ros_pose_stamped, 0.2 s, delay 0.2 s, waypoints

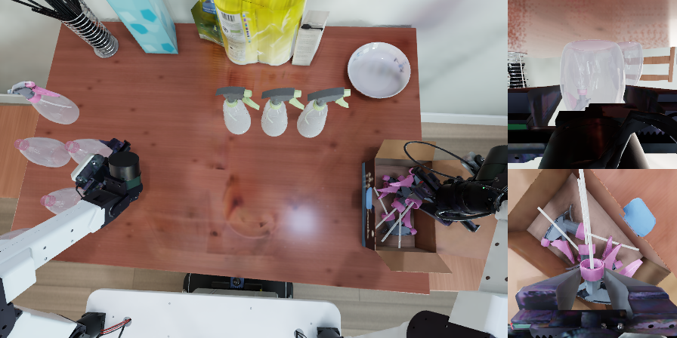R 364 -491 107, 1 15 -99, 70 70 12, 29. L 446 335 87, 52 82 -26, -84 54 1, 77. Camera 310 -146 713, 18 7 -98, 6 -100 -6
right_pose: {position: {x: 0.3643, y: -0.4915, z: 0.1072}, orientation: {x: -0.381, y: -0.922, z: -0.072, w: 0.023}}
right_gripper: {position: 0.0293}
left_pose: {position: {x: 0.4459, y: 0.3354, z: 0.0867}, orientation: {x: -0.380, y: 0.698, z: 0.295, w: 0.531}}
left_gripper: {position: 0.0774}

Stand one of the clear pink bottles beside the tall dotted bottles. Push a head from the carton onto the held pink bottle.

right_pose: {position: {x: 0.3519, y: -0.4336, z: 0.1540}, orientation: {x: -0.273, y: -0.950, z: -0.140, w: -0.063}}
right_gripper: {position: 0.0000}
left_pose: {position: {x: 0.4236, y: 0.2758, z: 0.0930}, orientation: {x: -0.204, y: 0.768, z: 0.165, w: 0.585}}
left_gripper: {position: 0.0375}
